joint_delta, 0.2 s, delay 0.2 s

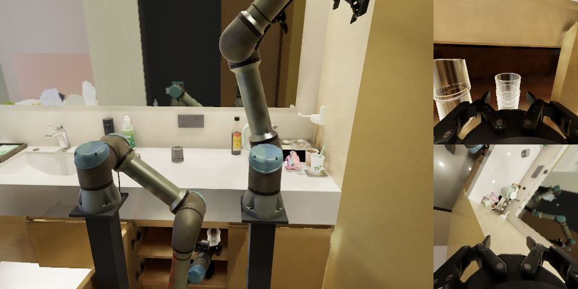R joints -10 -106 58 -42 -45 -40, 276 -603 1254, 70 -11 -71, 63 55 54, 88. L joints -3 39 60 -224 -13 126, 381 -89 97, 97 -18 -17, -18 -98 0, 88. Camera -884 -186 1156, 94 5 -35, 5 -100 0

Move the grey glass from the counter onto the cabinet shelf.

L464456601631519308500
